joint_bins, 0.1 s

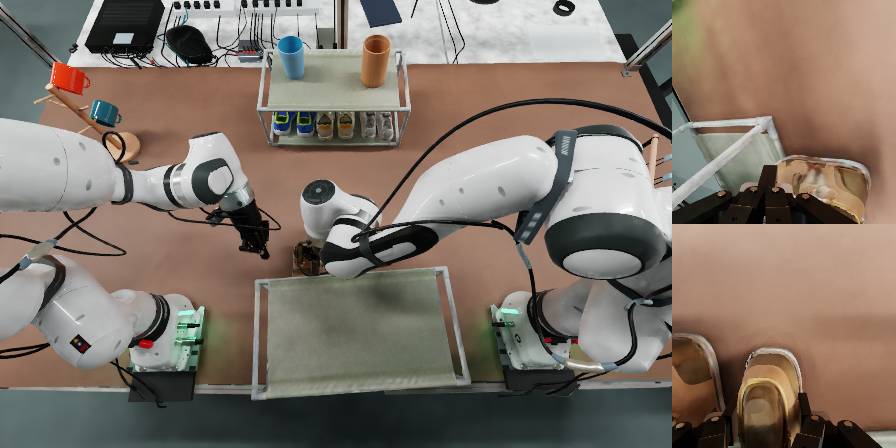R joints 54 32 18 -111 1 139 68, 161 54 44, -18 -1 -98, 2 -100 1, 48. L joints -41 -3 -1 -154 -40 124 -88, 164 230 119, -56 -22 -80, 82 -29 -49, 0. Camera -50 18 932, 35 1 -94, -1 -100 -1

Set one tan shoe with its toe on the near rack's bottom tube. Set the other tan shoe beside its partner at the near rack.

128 129 128 128 128 128 128 25 128 128 128 125 125 129 107 0
